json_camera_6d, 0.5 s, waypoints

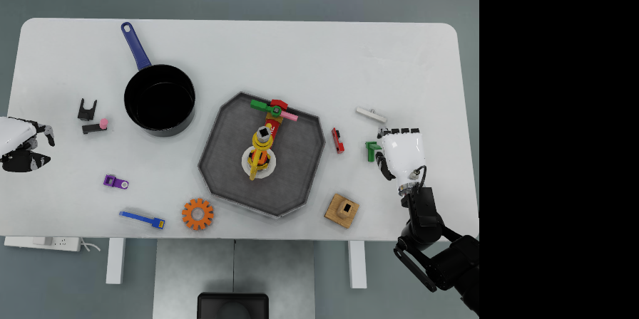R 328 -33 998, -37 -16 92, -5 -98 -20, 31, tips -54 112 197, -55 179 187, -64 128 153, -84 130 144, -104 131 134. L -390 -16 875, 63 30 72, 19 -95 24, 23, tips 38 128 191, 44 180 195, 56 131 159, 76 135 150, 96 137 141. Camera 993, 0 -24 -97
{"right": {"position": [0.328, -0.033, 0.998], "rotation": [-0.929, 0.118, -0.351, -0.051, -0.979, -0.196], "gripper": 0.031, "thumb": [-0.054, 0.112, 0.197], "index": [-0.055, 0.179, 0.187], "middle": [-0.064, 0.128, 0.153], "ring": [-0.084, 0.130, 0.144], "little": [-0.104, 0.131, 0.134]}, "left": {"position": [-0.390, -0.016, 0.875], "rotation": [-0.754, 0.015, 0.657, 0.189, -0.953, 0.238], "gripper": 0.023, "thumb": [0.038, 0.128, 0.191], "index": [0.044, 0.180, 0.195], "middle": [0.056, 0.131, 0.159], "ring": [0.076, 0.135, 0.150], "little": [0.096, 0.137, 0.141]}}

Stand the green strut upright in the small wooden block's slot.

{"right": {"position": [0.328, -0.026, 1.021], "rotation": [-0.929, 0.119, -0.350, -0.053, -0.980, -0.192], "gripper": 0.030, "thumb": [-0.054, 0.112, 0.197], "index": [-0.055, 0.178, 0.187], "middle": [-0.064, 0.128, 0.153], "ring": [-0.084, 0.130, 0.144], "little": [-0.104, 0.131, 0.134]}, "left": {"position": [-0.390, -0.016, 0.875], "rotation": [-0.755, 0.014, 0.656, 0.189, -0.953, 0.238], "gripper": 0.028, "thumb": [0.038, 0.129, 0.191], "index": [0.045, 0.180, 0.195], "middle": [0.056, 0.131, 0.159], "ring": [0.076, 0.134, 0.150], "little": [0.096, 0.137, 0.141]}}
